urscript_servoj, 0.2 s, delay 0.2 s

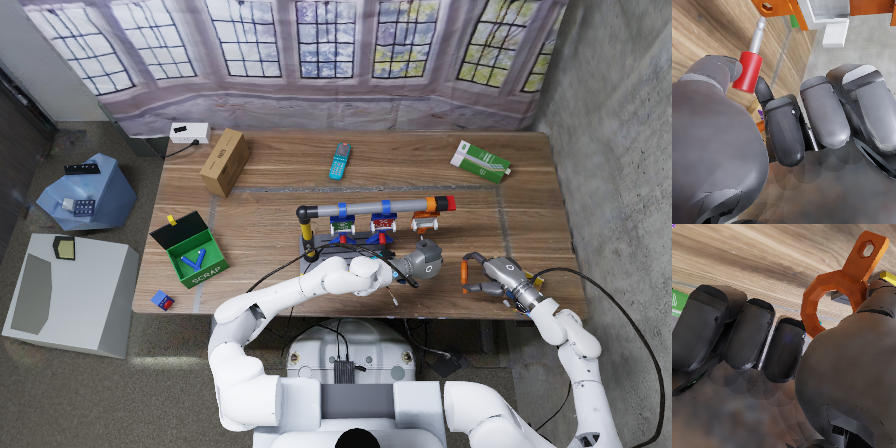R joints -105 -52 32 -103 -19 38 10, 382 -341 140, 19 51 -84, -98 12 -15, 68, tips -62 -120 240, -62 -205 240, -21 -141 139, -5 -146 136, 10 -155 126. L joints 19 25 66 -117 99 -31 -22, 436 -209 180, 76 -15 -63, 2 -97 26, 15, tips -42 151 224, -44 176 225, -19 148 133, 3 148 132, 18 157 122. Camera -38 34 1387, 43 1 -90, -1 -100 -2
servoj([-1.8284, -0.9126, 0.5586, -1.7923, -0.3380, 0.6646, 0.1684]) # right
rq_move(71) # right
set_thumb([-0.062, -0.120, 0.240]) # right
set_index([-0.062, -0.205, 0.240]) # right
set_middle([-0.021, -0.141, 0.139]) # right
set_ring([-0.005, -0.146, 0.136]) # right
set_little([0.010, -0.155, 0.126]) # right
servoj([0.3256, 0.4299, 1.1441, -2.0342, 1.7293, -0.5339, -0.3927]) # left
rq_move(216) # left
set_thumb([-0.042, 0.151, 0.224]) # left
set_index([-0.044, 0.176, 0.225]) # left
set_middle([-0.019, 0.148, 0.133]) # left
set_ring([0.003, 0.148, 0.132]) # left
set_little([0.018, 0.157, 0.122]) # left

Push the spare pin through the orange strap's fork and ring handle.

servoj([-1.8135, -0.8545, 0.4908, -1.7968, -0.1279, 0.5644, 0.2010]) # right
rq_move(188) # right
set_index([-0.062, -0.204, 0.240]) # right
servoj([0.3134, 0.4354, 1.1525, -2.0319, 1.7234, -0.5274, -0.3880]) # left
rq_move(255) # left
